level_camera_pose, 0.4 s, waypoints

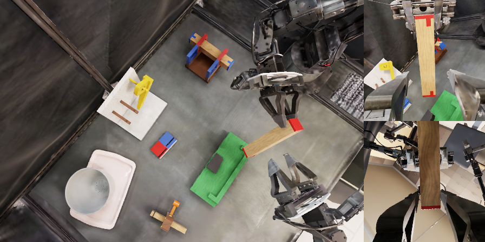R 231 505 90, 15 10 -98, 84 51 18, 28. L 227 545 5, -32 15 93, 82 54 20, 57. Camera 766, 0 98 18, 100 0 0
R558626272515510402584551518028 L557636251468515593582554520057

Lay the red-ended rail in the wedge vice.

R558626272515511402584551519000 L553637261467515593582553520058
